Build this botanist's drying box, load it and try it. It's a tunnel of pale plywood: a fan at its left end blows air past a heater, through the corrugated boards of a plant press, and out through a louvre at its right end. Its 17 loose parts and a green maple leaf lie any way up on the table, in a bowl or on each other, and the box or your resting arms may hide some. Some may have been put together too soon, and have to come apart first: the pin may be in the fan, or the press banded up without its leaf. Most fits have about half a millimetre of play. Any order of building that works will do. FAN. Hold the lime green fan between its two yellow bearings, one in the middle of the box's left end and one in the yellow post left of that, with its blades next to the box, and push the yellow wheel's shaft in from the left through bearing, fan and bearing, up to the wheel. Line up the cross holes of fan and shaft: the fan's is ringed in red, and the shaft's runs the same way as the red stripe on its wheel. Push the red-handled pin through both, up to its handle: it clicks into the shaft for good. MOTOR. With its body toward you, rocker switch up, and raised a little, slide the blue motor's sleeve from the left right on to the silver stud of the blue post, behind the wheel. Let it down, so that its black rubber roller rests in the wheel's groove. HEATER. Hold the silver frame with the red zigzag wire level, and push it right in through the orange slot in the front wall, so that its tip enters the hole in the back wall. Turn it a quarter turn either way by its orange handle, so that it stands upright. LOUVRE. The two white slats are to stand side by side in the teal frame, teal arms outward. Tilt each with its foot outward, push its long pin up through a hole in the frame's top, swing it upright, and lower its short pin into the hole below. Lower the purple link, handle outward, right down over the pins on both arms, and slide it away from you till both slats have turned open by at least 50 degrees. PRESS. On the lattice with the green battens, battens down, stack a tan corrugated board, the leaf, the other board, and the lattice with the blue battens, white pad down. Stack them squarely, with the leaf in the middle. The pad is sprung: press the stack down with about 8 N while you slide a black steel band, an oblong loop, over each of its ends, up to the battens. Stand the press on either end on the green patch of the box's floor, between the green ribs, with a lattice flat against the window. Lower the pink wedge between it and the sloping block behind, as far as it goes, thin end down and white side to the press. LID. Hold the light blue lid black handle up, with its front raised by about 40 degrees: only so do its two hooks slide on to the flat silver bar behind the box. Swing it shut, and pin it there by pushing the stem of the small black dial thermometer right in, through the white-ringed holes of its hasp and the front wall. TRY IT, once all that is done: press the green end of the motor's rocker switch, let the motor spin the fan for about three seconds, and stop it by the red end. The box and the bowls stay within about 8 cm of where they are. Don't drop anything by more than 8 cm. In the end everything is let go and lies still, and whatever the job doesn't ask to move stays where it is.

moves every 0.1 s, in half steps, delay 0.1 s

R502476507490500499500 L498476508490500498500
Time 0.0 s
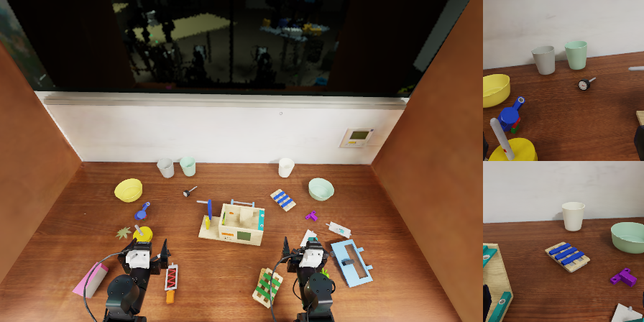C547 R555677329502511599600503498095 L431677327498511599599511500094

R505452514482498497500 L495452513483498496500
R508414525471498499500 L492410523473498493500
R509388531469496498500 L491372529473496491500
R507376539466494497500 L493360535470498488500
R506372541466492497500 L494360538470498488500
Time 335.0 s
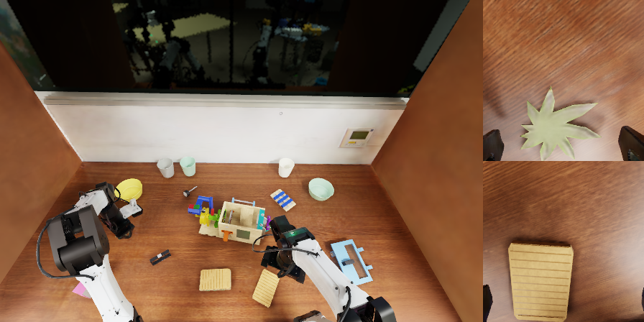C547 R542702311500600501591500459093 L385717352499600499579500439075

R507502487498508501500
R502502486
R502502486
R502502486
R502502486
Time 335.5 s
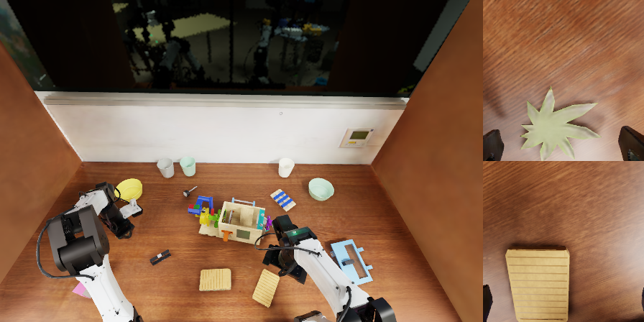C547 R542702310500600500590500456094 L385717352499600499579500439075

R501500490
R500500494
hold
hold
L500506498498500500500
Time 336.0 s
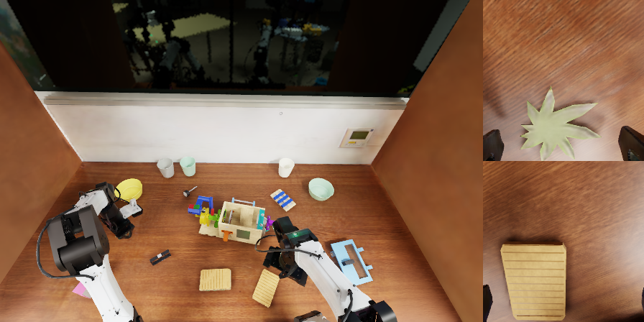C547 R542702309500600500590500456094 L385717352499600499579500439075

L503512497
L503514497499502498500
L503520495
L503522497
L503522497
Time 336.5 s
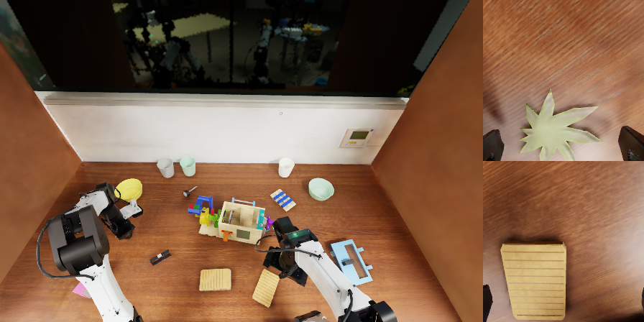C547 R542702309499600500590500456094 L385719352499600500579501439075

L502518499
L501512502
L501510502
L501512502
L501512502
L501510502
L501510502
L501512502
L501512502
L501512502
L500510502500502500495
L501512502500502500495
L500512502498502500494
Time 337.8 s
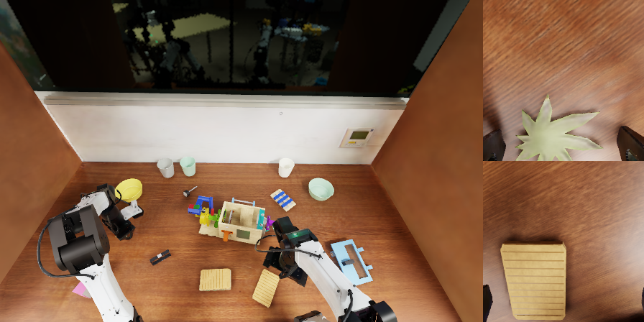C547 R542702309499600500590500456094 L385720352499600499579500439071

L500512500498502500494
L498510501498502500494
L498510501500502500494
L498510501500502500494
L498510501500502500494
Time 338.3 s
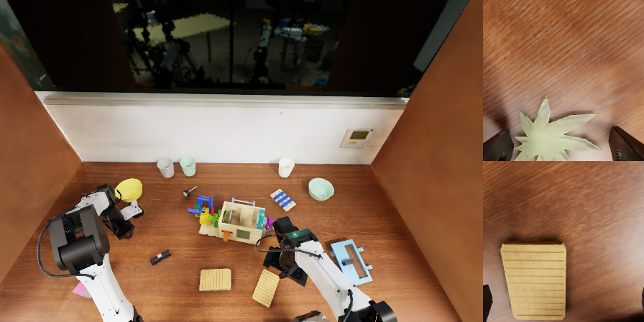C547 R542702309499600500590500456094 L385720352500600500579500439061

L498510501498502500494
L498510501498502501494
L498510501498502501494
L498510501498502501494
L498510501498502500495
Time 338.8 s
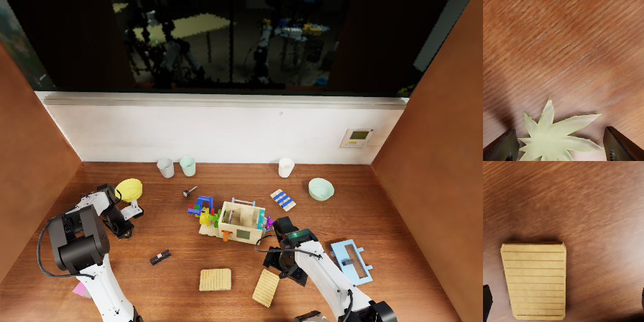C547 R542702309499600500590500456094 L386720352500600500579500439055

L498510501500502500507
L498510501
L498510501
L498510501
L498510501
L500510502
L500510502
L498510501
L498510501
L492478515505502503500
L487446526511502507500
L488444522509502506500
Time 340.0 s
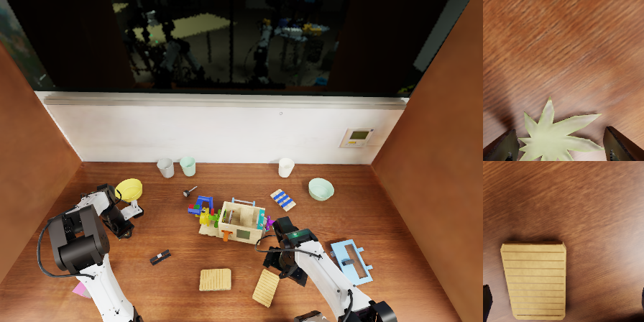C547 R542702309499600500590500456094 L385720352500600500579500439055

L492448515505502503500
L497454503502502500500
L500458502502502500500
L499462504504502501500
L496464507505502503500
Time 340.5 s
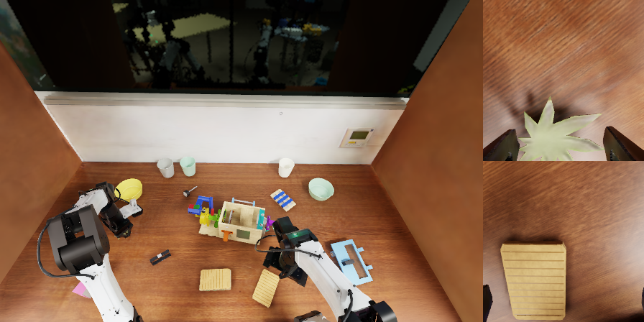C547 R542702309499600500590500456094 L385717351501600497579498439055

L495464511507502504500
L495464511507502504500
L495464511507502504500
L495464511507502504500
L493464511507500504500
L492466515509500504500
L495470513507502504500
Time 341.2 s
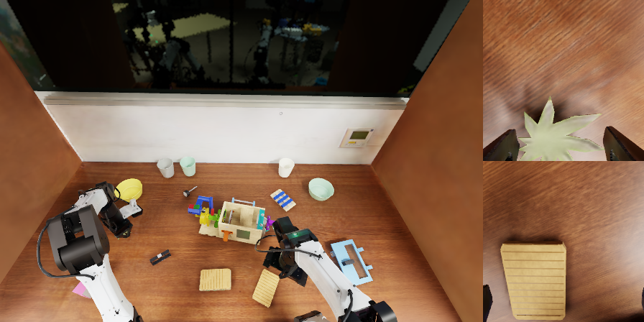C547 R542702309499600500590500456094 L385715351500600497579498439055

L496482507
L500494502
hold
hold
hold
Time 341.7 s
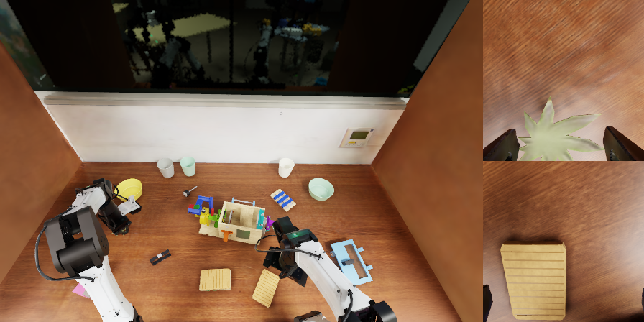C547 R542702309499600500590500456094 L385712352499600500579500439055

L527498484497506495500
L553494470496512491500
L555496469496514491500
L571492466498516491500
L579492465501516490500
L584490464501516490500
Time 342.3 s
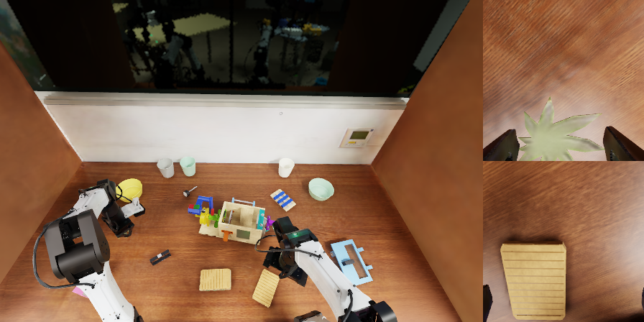C547 R542702309499600500590500456094 L393709347500600498574499433055

L587490467502514490500
L589494465500512492500
L594498462500510492500
L567504474500504492500
L565506471500500492500
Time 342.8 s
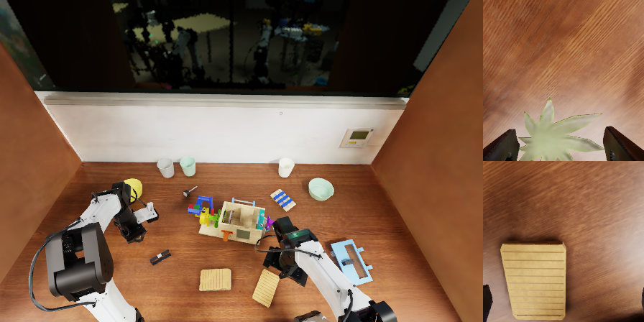C547 R542702309499600500590500456094 L408704342501600500566499425055

L573508465498500491500
L590506457496504491500
L570506468498502491500
L567508465498500493500
L573510459496500493500
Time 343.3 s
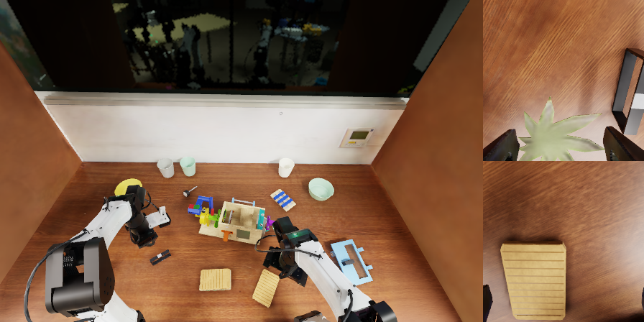C547 R542702309499600500590500456094 L420702337502600502562500421055

L586508454496502493500
L565510465496498493500
L563512463493498494500
L569514456491498494500
L583512449491502494500
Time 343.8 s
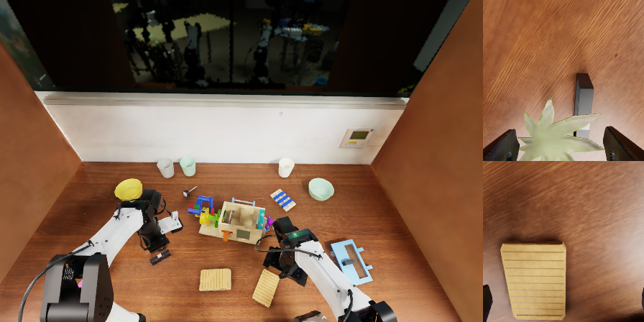C547 R542702309499600500590500456094 L435701331503600503557501418055

L560512460493498494500
L560514458493498496500
L568516453493498496500
L579514448492500498500
L579514448494500499500
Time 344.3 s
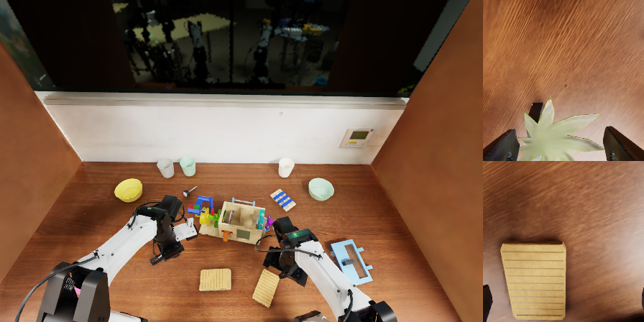C547 R542702309499600500590500456094 L448699326505600504552501415055

L577516450494498499500
L573518450494498500500
L573518459496498501500
L575518466498498501500
L578518470498498501500
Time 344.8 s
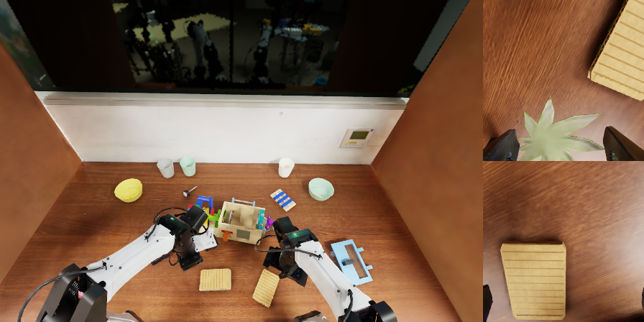C547 R542702309499600500590500456094 L467699317507600505545501411055

L556518481
L559522486498500501500
L565524488500504500500
L569526482498508500500
L553524487
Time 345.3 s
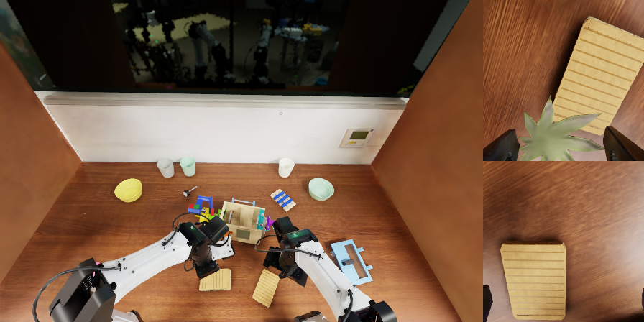C547 R542702309499600500590500456094 L479700313508600505540501408055

L536530487497502503500
L528536487497504503500
L521540483497504505500
L511540482494504507500
L498540483492500508500
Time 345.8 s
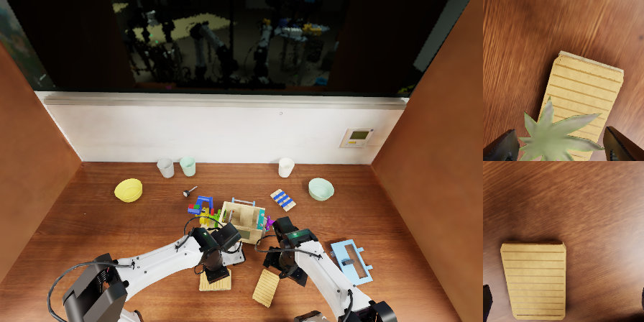C547 R542702309499600500590500456094 L487703311510599506534502406055

L488542482491498510500
L484544481491498512500
L479546478489498512500
L479548478488498514500
L481544479491498512500
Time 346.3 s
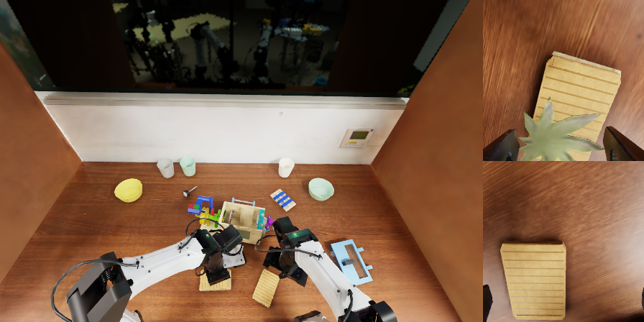C547 R542702309499600500590500456094 L487705310509600504533501406055

L484540481491498510500
L486534484491498510500
L487532486494498509500
L487532486494498509500
L487532486494498509500
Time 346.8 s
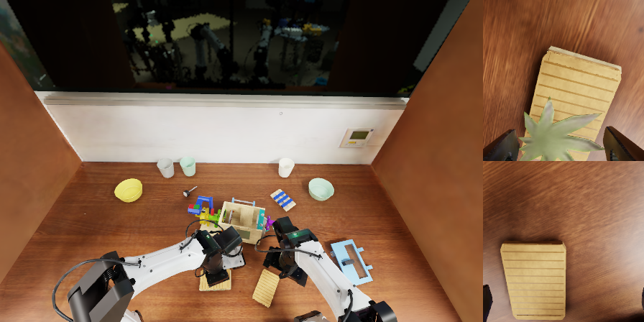C547 R542702309499600500590500456094 L486707309507600503533500406055

L489526487494498507500
L496514493
L499506498
hold
hold
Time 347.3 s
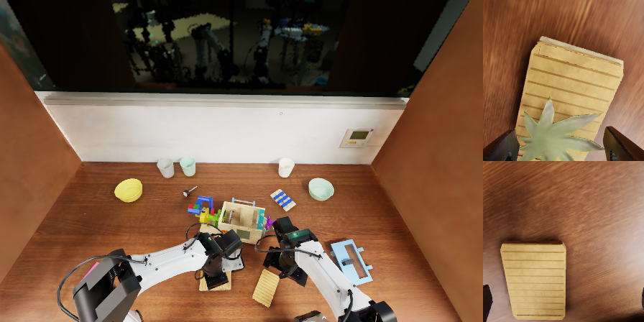C547 R542702309499600500590500456094 L485710308504600501534499406055

L499508498500500502500
L497514497497500503500
L497512497
L498512500
L502512500
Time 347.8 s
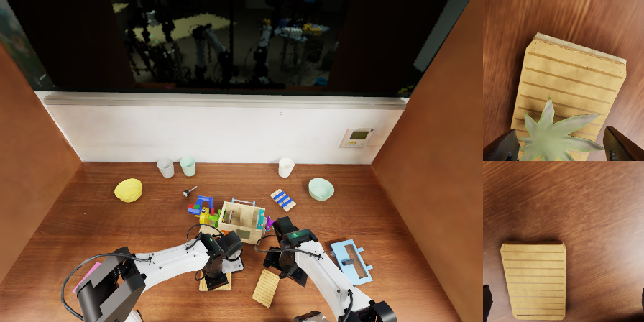C547 R542702309499600500590500456094 L485712307503600499534498406055

L501514502
L501514502
L503510503
L503506503
L501504502
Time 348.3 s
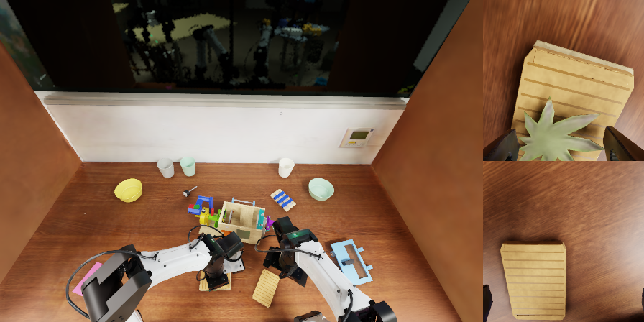C547 R542702309499600500590500456094 L485714308503600499534498406055

hold
hold
hold
hold
L500498500500500500530
L500498500500500500530
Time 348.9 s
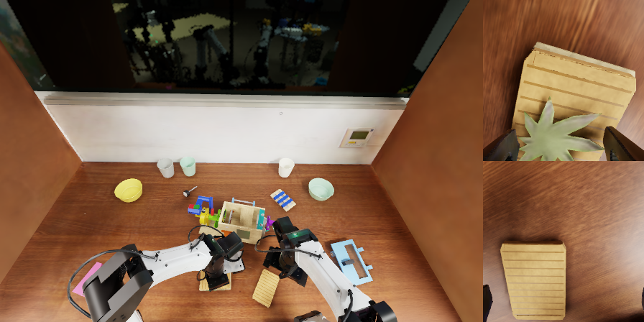C547 R542702309499600500590500456094 L485715308503600499534498406069

L502498500500500500515
L501498502
L502498500
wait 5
L510470511505500495500
L518442517508500492500
L523434522511500488500
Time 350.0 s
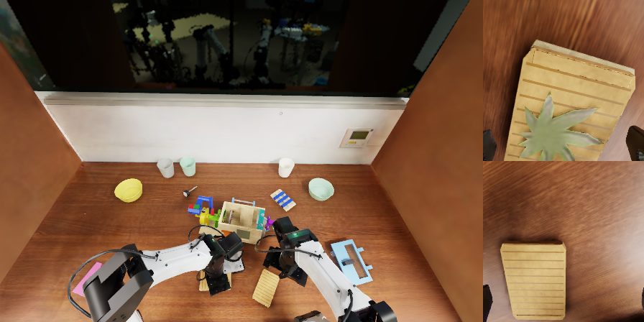C547 R542702309499600500590500456094 L485714308502600498534498406084

L510424527514492485500
L488422524514486487500
R483500496503500503495 L459438514513478491500
R463502493507498506495 L439454513512470493500
R463504491505498505500 L441474504507474496500
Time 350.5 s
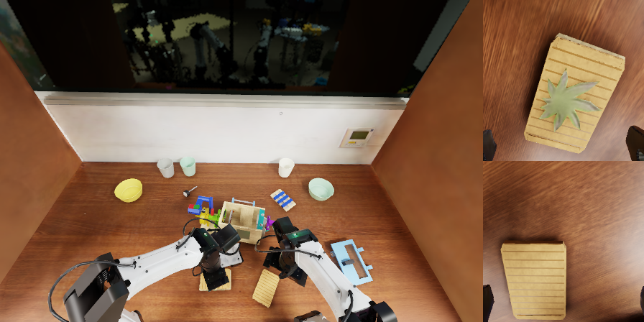C547 R542702309499600500590501456091 L483702310507600504540501408084

R448506487507500506493 L431478503507468498500
R433506481509502506493 L427472510512462495500
R446504484507504506500 L442474510512470495500
R457504489505510505500 L439472511512468493500
R459506490505512505500 L431472511512464493500
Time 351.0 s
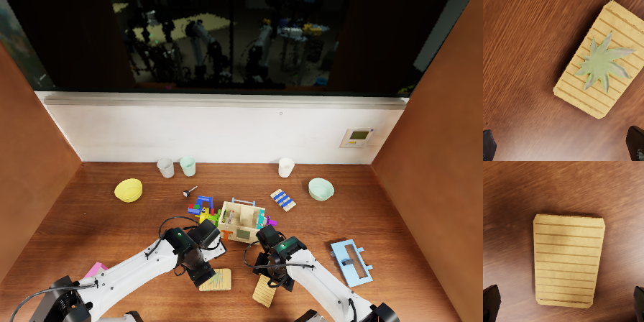C547 R531703305496600505591506459083 L471696312509599513559505420084

R469506492503508503500 L442480508510470494500
R495524480493508496500 L442474510512468493500
R514544470485506488500 L432474509512464493500
R513540474486502488500 L445480506510472494500
R505524487493500494500 L445476506510470492500
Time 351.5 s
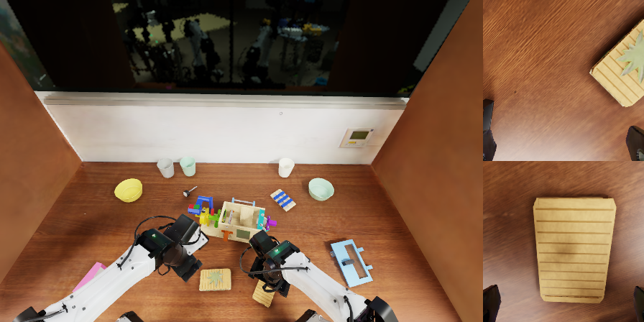C547 R530708301499600500589501455083 L459690316510597523576508436084

R498508500 L436476506511466490500
R498504500 L429462513516460487500
R498504500 L433452518518462486500
R498504500 L451462514513472489500
R498504500 L454456519516472487500
